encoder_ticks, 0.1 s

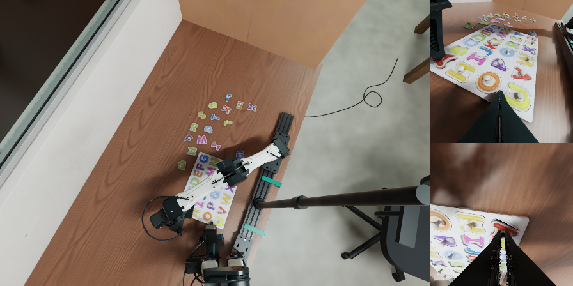R joints 54 156 144 -80 0 -48, 295 150 26, -3 -2 -100, 98 21 -3, 8. L joints 26 94 9 -12 62 89, 155 165 19, 34 -81 -47, -89 -44 13, 0. Camera 166 119 1115, 11 -27 -96, -92 -39 0
2667,3818,3682,1132,2048,1502,8,2338,3115,2146,1913,2751,3059,0

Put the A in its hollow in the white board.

2666,3815,3680,1127,2014,1504,0,2337,3117,2145,1916,2671,3050,0
